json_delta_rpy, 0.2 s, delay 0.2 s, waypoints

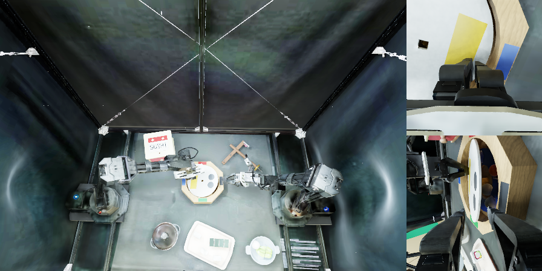R 108 -123 99, 14 90 -41, 4 -42 -91, 29. L 134 54 45, 1 -2 -100, -26 96 -2, 0. Camera -206 -10 1247, 44 0 -90, 2 -100 1

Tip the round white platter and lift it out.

{"right": {"position": {"x": -6.8, "y": 3.1, "z": 2.1}, "rotation": {"roll": 2.8, "pitch": 2.4, "yaw": 0.8}, "grip": 0.45}, "left": {"position": {"x": -0.8, "y": 0.8, "z": -3.6}, "rotation": {"roll": 0.3, "pitch": 0.3, "yaw": 0.2}}}
